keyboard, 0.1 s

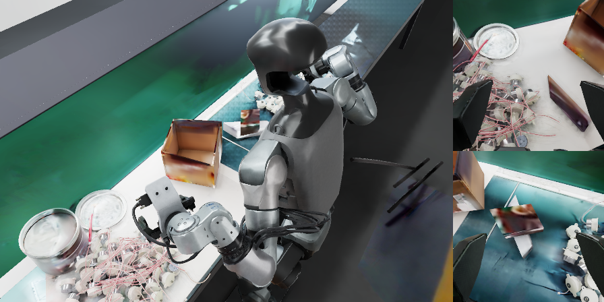R 181 638 866, -79 59 13, 23 9 97, 82. L -141 640 414, -46 57 69, 83 -1 56, 82. Camera 833, 0 74 67, 100 0 0

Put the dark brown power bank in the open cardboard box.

R> a4 q1
